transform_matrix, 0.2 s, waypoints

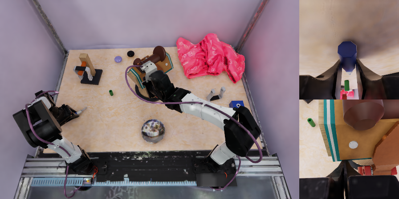R 339 9 188, 72 51 -46, 58 -81 1, 0. L 273 413 12, 16 -12 -98, 78 62 5, 22. Camera -161 -26 951, 49 2 -87, 0 -100 -3
right matrix: 0.372 0.581 0.724 0.339 0.274 -0.814 0.513 0.009 0.887 0.008 -0.462 0.188; gripper: 0.000
left matrix: -0.602 0.783 0.158 0.273 0.775 0.620 -0.122 0.413 -0.193 0.049 -0.980 0.012; gripper: 0.022

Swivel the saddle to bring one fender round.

right matrix: 0.435 0.308 0.846 0.362 0.133 -0.951 0.278 0.039 0.891 -0.008 -0.455 0.183
left matrix: -0.602 0.782 0.158 0.273 0.774 0.621 -0.122 0.412 -0.193 0.049 -0.980 0.024; gripper: 0.009
